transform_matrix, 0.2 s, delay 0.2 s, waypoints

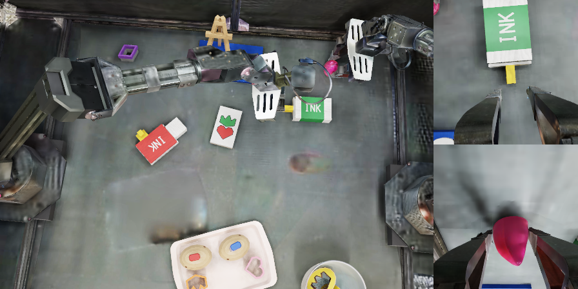R 336 -255 21, -1 26 -97, -100 -4 0, 36. L 218 -122 56, 0 -50 -86, -100 0 0, 26. Camera -149 16 1015, 25 1 -97, 7 -100 1
right matrix: 0.036 -0.999 -0.005 0.336 -0.965 -0.037 0.260 -0.255 -0.260 -0.005 -0.966 0.021; gripper: 0.036
left matrix: -0.001 -1.000 0.000 0.218 -0.865 0.001 -0.502 -0.122 0.502 -0.001 -0.865 0.056; gripper: 0.026

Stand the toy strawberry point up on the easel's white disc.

right matrix: 0.035 -0.999 -0.015 0.336 -0.964 -0.038 0.262 -0.252 -0.262 0.006 -0.965 0.038; gripper: 0.000
left matrix: -0.002 -1.000 -0.001 0.213 -0.864 0.002 -0.503 -0.110 0.503 -0.001 -0.864 0.070
